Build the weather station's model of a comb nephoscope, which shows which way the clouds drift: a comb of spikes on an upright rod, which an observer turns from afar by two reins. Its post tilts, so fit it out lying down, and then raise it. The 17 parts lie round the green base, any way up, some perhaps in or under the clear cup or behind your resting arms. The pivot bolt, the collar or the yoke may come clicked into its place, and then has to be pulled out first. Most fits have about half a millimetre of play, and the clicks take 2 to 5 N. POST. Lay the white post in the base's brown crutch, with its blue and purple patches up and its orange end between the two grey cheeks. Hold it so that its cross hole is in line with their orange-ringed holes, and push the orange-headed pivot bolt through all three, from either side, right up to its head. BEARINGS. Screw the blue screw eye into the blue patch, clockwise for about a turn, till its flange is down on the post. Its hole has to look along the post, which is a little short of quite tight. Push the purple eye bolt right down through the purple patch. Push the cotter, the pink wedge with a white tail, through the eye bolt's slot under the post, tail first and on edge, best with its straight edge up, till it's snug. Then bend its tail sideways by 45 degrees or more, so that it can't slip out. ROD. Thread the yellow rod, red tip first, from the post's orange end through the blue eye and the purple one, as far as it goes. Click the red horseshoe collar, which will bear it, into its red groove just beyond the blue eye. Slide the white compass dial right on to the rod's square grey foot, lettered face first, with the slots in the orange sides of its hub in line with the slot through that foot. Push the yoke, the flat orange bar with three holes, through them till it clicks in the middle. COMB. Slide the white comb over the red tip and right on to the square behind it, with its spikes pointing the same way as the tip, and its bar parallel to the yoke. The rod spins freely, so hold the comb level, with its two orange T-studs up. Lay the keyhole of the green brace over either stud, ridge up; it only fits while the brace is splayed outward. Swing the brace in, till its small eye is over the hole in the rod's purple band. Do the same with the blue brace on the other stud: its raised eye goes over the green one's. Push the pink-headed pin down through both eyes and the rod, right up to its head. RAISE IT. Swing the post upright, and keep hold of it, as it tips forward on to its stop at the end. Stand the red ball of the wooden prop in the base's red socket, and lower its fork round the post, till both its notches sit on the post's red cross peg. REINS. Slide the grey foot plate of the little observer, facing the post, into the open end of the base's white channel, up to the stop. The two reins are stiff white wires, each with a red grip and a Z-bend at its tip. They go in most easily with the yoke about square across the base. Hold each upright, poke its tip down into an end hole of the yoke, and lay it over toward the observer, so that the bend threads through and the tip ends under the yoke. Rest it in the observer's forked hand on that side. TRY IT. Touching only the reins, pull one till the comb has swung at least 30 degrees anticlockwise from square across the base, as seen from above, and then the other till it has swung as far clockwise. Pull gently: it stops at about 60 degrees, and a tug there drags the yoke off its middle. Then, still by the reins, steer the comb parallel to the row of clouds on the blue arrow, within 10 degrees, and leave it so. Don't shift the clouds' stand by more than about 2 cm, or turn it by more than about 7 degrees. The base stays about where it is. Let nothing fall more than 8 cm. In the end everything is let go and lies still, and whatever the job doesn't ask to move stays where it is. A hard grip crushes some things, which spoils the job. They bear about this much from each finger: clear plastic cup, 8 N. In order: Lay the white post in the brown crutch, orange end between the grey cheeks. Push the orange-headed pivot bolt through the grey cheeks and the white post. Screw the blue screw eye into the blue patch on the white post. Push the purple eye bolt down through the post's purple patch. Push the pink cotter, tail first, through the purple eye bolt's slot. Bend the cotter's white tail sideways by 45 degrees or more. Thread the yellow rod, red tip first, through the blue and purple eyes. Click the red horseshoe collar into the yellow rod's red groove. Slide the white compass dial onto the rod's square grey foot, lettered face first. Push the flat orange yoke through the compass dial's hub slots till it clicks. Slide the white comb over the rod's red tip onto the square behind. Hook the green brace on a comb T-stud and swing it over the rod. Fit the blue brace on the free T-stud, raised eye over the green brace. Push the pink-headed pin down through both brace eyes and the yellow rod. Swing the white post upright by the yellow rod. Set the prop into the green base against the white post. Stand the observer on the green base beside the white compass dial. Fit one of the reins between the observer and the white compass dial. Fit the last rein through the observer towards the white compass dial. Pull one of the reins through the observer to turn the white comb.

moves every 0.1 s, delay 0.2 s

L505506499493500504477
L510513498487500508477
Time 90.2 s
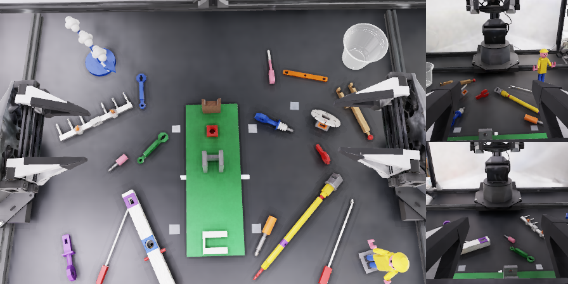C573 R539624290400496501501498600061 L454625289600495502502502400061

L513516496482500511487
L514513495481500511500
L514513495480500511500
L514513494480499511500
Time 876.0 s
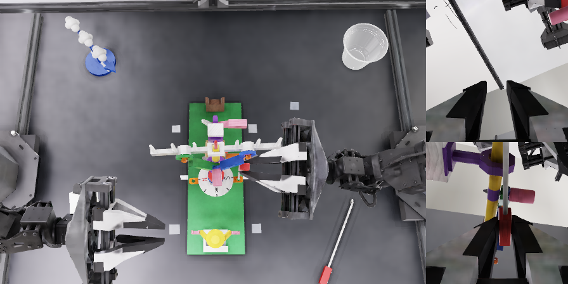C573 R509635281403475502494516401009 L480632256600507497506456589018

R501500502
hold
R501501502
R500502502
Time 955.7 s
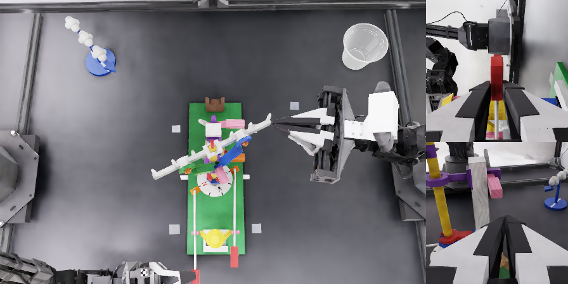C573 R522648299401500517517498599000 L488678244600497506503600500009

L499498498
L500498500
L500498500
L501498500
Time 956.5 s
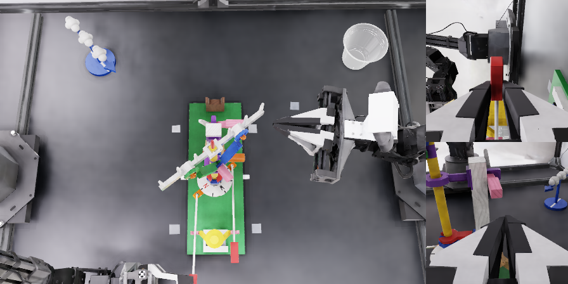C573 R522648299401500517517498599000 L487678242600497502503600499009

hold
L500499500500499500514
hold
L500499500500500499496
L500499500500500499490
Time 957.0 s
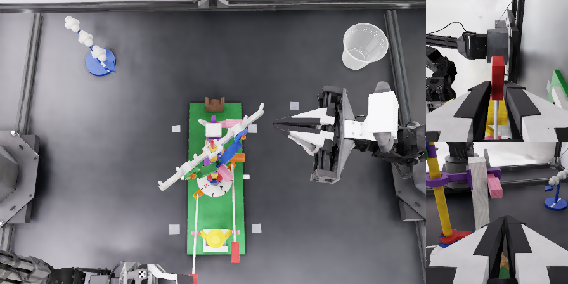C573 R522648299401500517517498599000 L487678242600497502503600498015

L500498499500500499495
hold
hold
hold
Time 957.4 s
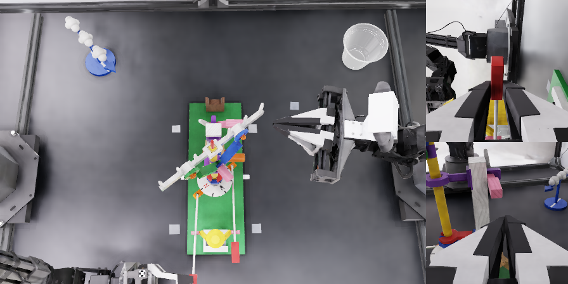C573 R522648299401500517517498599000 L487678242600497502503600498010

L501499500500500500509
L500500500501500500509
L500500500501500500505
hold
hold
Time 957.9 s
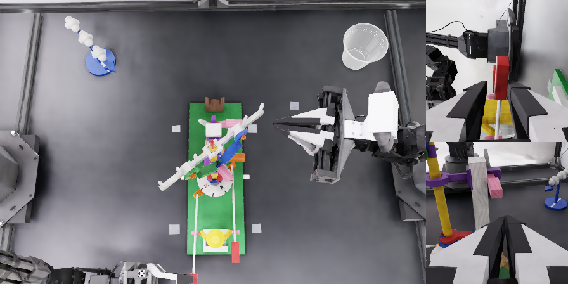C573 R522648299401500517517498599000 L487678242600497502503600498018

hold
L493501499
L485501498
L477502497
L475501497
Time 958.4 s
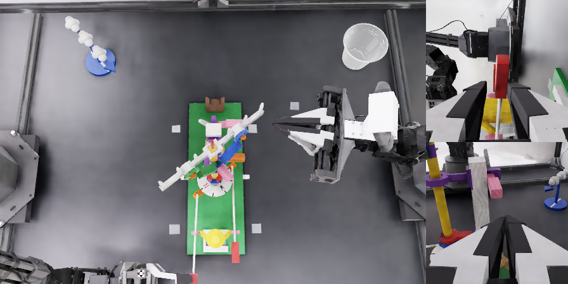C573 R522648299401500517517498599000 L486678242600497503503600499018

L480499499
L484499500
L487499501
L488499501
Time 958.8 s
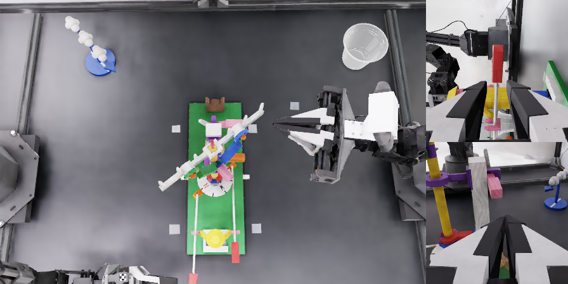C573 R522648299401500517517498599000 L479678241600497502503600500018

L488499500
L489500500
L489500500
L490500500
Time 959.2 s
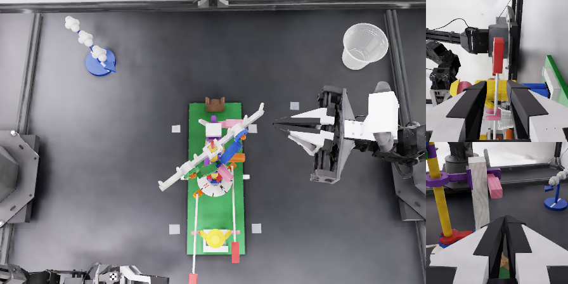C573 R522648299401500517517498599000 L475678241600497502503600500018

L492500501
L494500501
L497499501
L498499501
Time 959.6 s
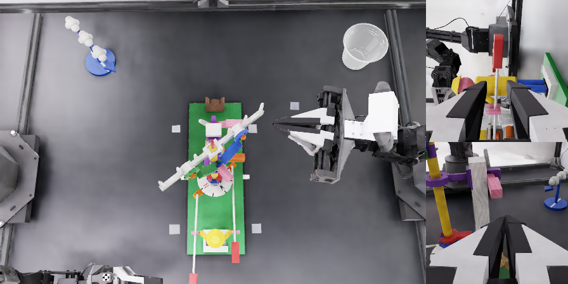C573 R522648299401500517517498599000 L473678241600497502503600500018

L498500501
hold
hold
hold
hold
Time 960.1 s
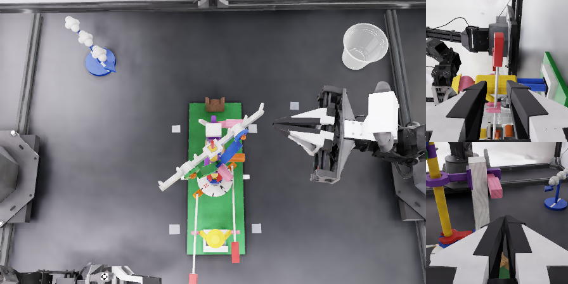C573 R522648299401500517517498599000 L472678241600497502503600499018

hold
R499505491492499500524
R497511482484498501524
R496515472479496502516
R496516470478496502500
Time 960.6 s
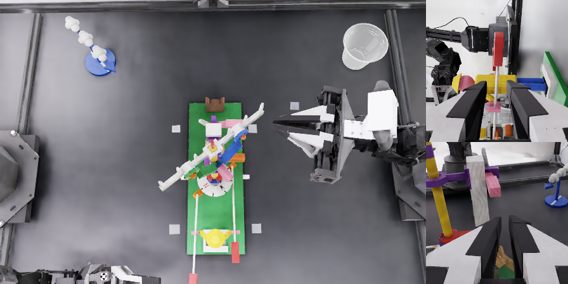C573 R522649298402501517518504598013 L472678241600497502503600499018

R496516472478497502500
R496516473478497502500
R495515472478497502500
R495514472478497503500
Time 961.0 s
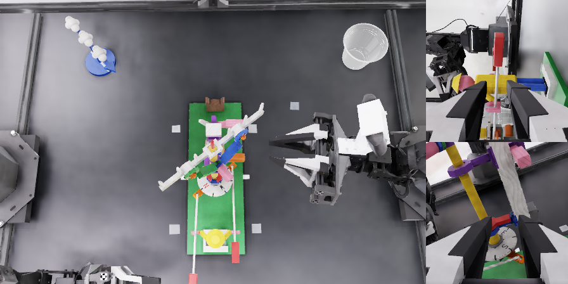C573 R520655289401504514514532594022 L472678241600497502503600499018

R495513471478497503500
R495513472479496503500
R495513472479496503500
R494513472479497503500
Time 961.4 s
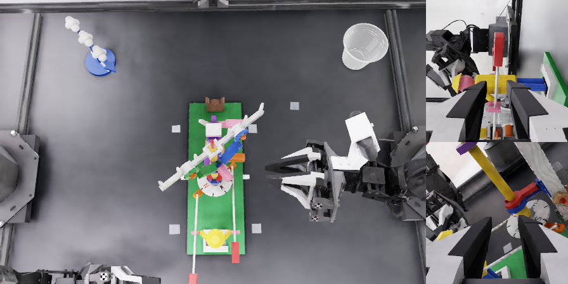C573 R519660280401505510511558581022 L472678241600497502503600499018

R495513470479497503500
R496513470478497502500
R496514471478496502500
R496513472479496503500
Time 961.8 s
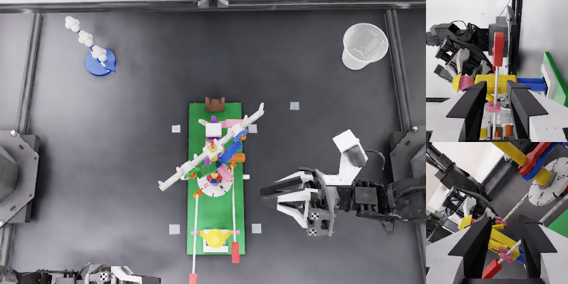C573 R518666271400505506508579561022 L472678241600497502503600499018

R496513472479497503500
R497513470479496503500
R498508479487497502500
R499506482489498502500
